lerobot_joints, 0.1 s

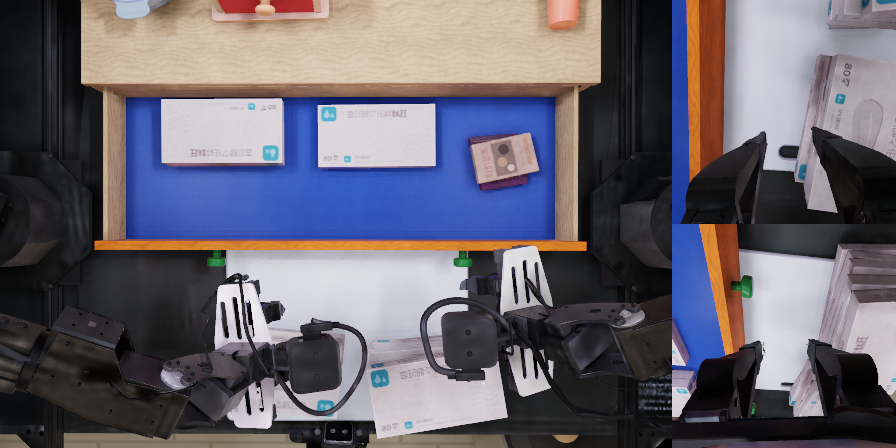R joints 23 -18 37 -9 50 22, -101 -161 145, -3 35 -93, -99 -11 -1, 35. L joints -23 4 14 13 56 -36, -132 73 141, 5 -34 -94, -99 -12 -1, 35. Camera 1 -3 755, -1 1 -100, 0 -100 -1
{"right_j1.pos": 23.0, "right_j2.pos": -17.8, "right_j3.pos": 36.8, "right_j4.pos": -9.4, "right_j5.pos": 50.3, "right_j6.pos": 22.1, "right_grip.pos": 58, "left_j1.pos": -23.1, "left_j2.pos": 3.9, "left_j3.pos": 13.7, "left_j4.pos": 12.7, "left_j5.pos": 55.9, "left_j6.pos": -36.5, "left_grip.pos": 58}

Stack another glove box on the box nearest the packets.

{"right_j1.pos": 32.2, "right_j2.pos": -20.3, "right_j3.pos": 39.5, "right_j4.pos": -12.5, "right_j5.pos": 52.1, "right_j6.pos": 31.8, "right_grip.pos": 57, "left_j1.pos": -26.6, "left_j2.pos": 10.1, "left_j3.pos": 5.1, "left_j4.pos": 13.7, "left_j5.pos": 59.2, "left_j6.pos": -40.3, "left_grip.pos": 57}
